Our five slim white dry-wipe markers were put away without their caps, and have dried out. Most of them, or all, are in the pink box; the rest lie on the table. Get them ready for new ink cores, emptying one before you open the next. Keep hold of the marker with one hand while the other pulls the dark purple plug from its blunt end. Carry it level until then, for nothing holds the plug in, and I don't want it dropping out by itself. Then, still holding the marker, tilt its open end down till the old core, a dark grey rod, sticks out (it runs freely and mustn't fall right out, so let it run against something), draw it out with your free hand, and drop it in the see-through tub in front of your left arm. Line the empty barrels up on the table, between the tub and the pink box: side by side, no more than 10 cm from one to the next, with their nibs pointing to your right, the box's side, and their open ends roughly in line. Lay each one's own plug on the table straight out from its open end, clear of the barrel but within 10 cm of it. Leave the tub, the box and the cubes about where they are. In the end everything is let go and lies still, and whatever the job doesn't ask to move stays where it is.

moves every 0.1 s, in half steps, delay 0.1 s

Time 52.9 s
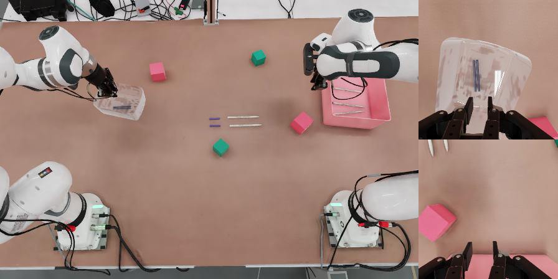C569 R621724402500600501511499599035e638593301 L401733398521598500498500600026e370596305

R690488541498508500500 L500498496
R688488549498508500500 L500498496
R686492557498508500500 L500498496
R684500561496510500500 L498498496
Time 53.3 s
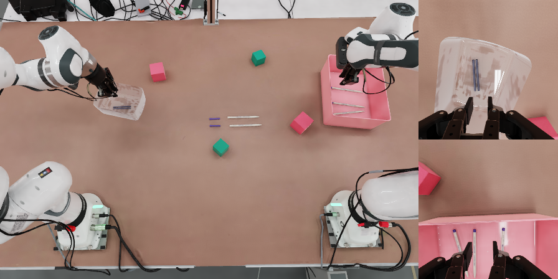C569 R651722407500600502515498599035e643594304 L402733398522598500498500600026e369596306

R652538557494508502500 L498498496
R622574551494506502500 L498498496
R572616538494502500500 L498498496
R536644530 L498498496
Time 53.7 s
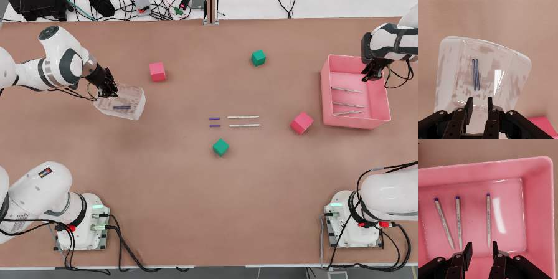C569 R672729412499600501519499598035e648598313 L402733398522598500497500600026e369596306

R512630524 L498498496
R502604520 L498498496
R502560520 L498498496
R502524520 L498498496
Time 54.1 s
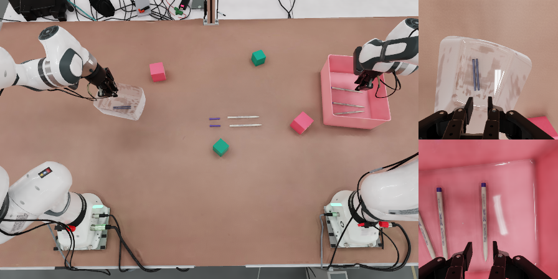C569 R673748412500600499519501598035e650605324 L402733398522598500498500600026e369596306

R502502518 L498498496
R502492516 L498498496
R502492514 L498500496
R502494512 L498500496
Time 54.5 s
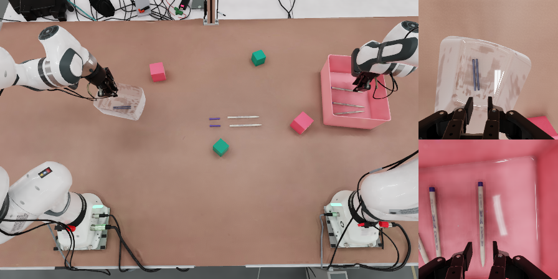C569 R673749413500600499519501598035e650606326 L402733397521598500498500600026e370596305

R500494510
R500496508
R500498504
hold
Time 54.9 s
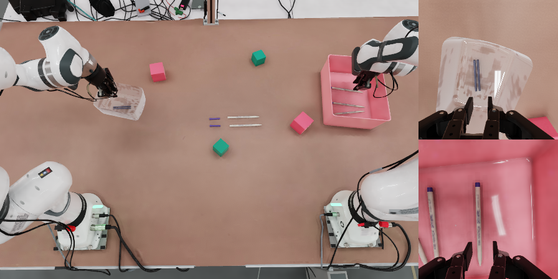C569 R674748415500600500519499598035e650606326 L401733397521598500498500600026e370595305

hold
hold
hold
hold
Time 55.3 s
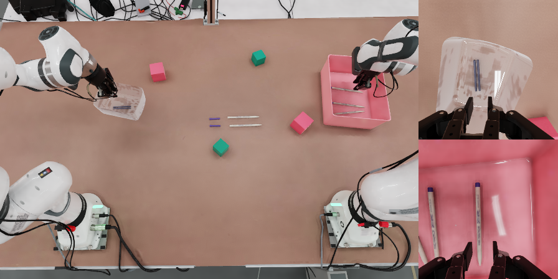C569 R674748415500600500519500598035e650606326 L402733397521598500498500600026e370595305

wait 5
R500504500
R500510498
R500516498500502500500
R500520498
R502518500
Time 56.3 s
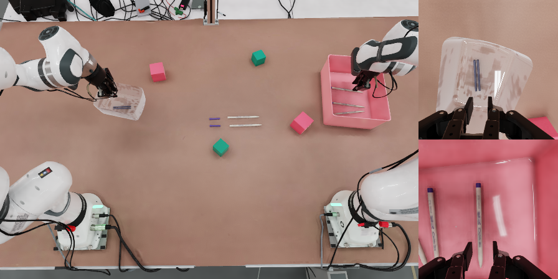C569 R673750414500600499519502598035e651607327 L402733397521598500498500600026e370595305

R502518502
R502518504
R502518506
R502520506
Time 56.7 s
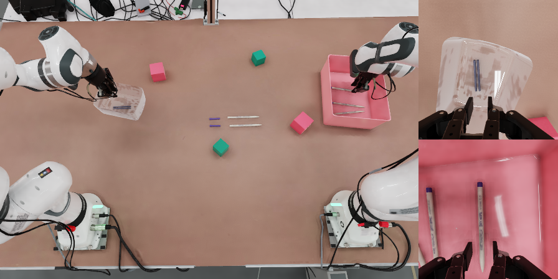C569 R673753413499600498519502598035e651608328 L401733397521598500498500600026e370595305

R502520506
R502518506
R502518506
R500516506
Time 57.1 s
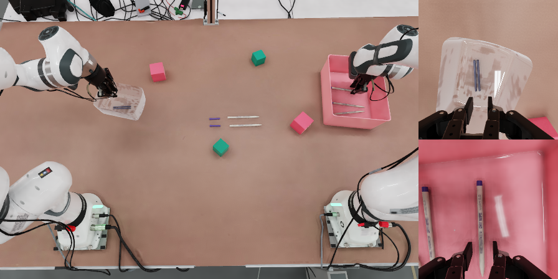C569 R673755413500600498519502598035e651609329 L401733397521598500498500600026e370595305

R500516506
R500514508
R500518508
R500522508
R500526506
R500500500500500500500
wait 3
R500498500
R500494500
R500494500
R500496500
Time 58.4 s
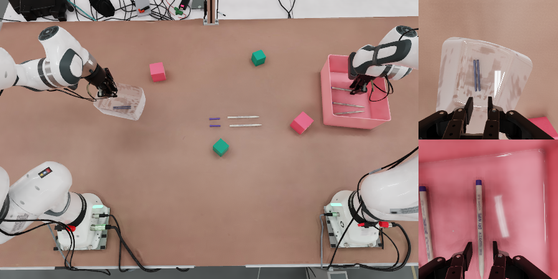C569 R673756413500600498519502598035e651610330 L401733397521598500498500600026e370595305

R500496498
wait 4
R500496498
R500496498
R502496498
R502496498
R502496498
R500496498
R500496498
hold
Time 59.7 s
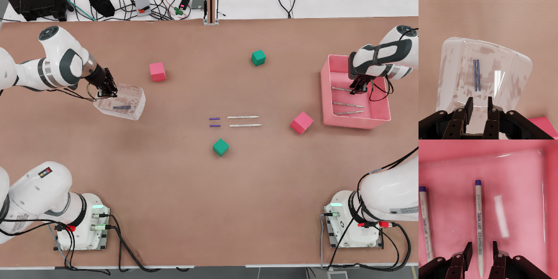C569 R673755414499600498519502598035e651610330 L401733397521598500498500600026e370595305

hold
hold
hold
R500502496
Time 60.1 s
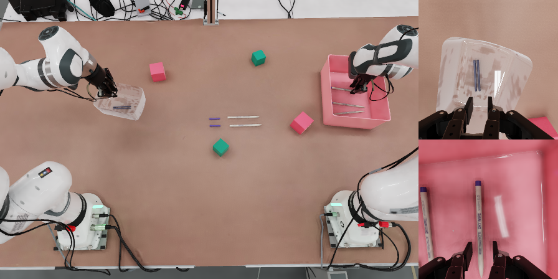C569 R673755413499600498519502598035e651609330 L402733397521598500498500600026e370595305

R500502496
R500502496
R500502496
hold
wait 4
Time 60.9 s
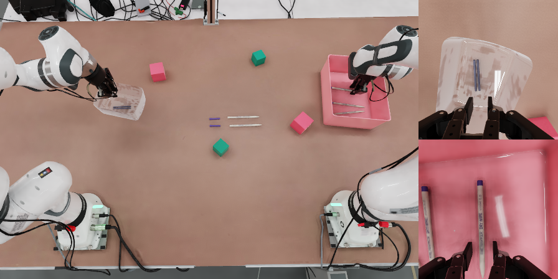C569 R673755413499600497519503598035e651609330 L402733397521598500497500600026e370595305

hold
R500498502500500500466
R500498502500500500466
R500500502500500500467
R500500500500500500485
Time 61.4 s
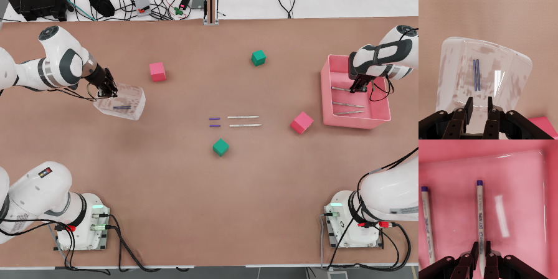C569 R673755413500600497519503598009e651609329 L402733397521598500497500600026e370595305

R500498500500500500491
R500496500500500500491
R500476500500500500491
R500458500
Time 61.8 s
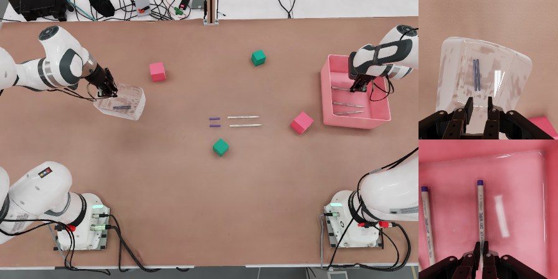C569 R673755413500600498519502598009e651608328 L402733397521598500497500600026e370595305

R500418498
R500386496
R490358494
R482344492
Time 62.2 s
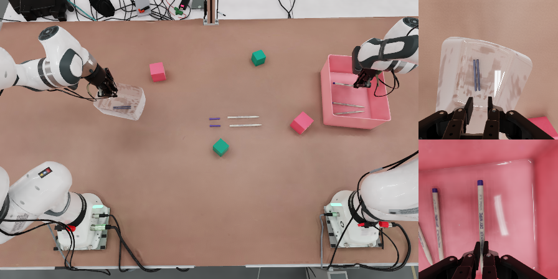C569 R673742414500600498519502598009e650604322 L402733397521598500497500600026e370595305

R444366486500496500491 L510500500
R408396482 L522500498
R360444473500492500491 L560500494
R326480465500490500491 L596500493500502498500
